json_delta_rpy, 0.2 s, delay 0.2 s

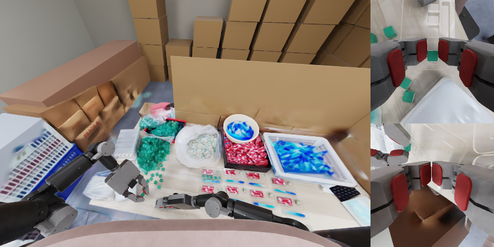R 242 160 23, 6 78 -62, -6 -62 -79, 11. L 287 243 30, -26 -40 -88, -84 54 0, 21. Base. Camera 79 -1 901, 69 -1 -73, -1 -100 1

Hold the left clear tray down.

{"left": {"position": {"x": 0.0, "y": 1.1, "z": -0.3}}}
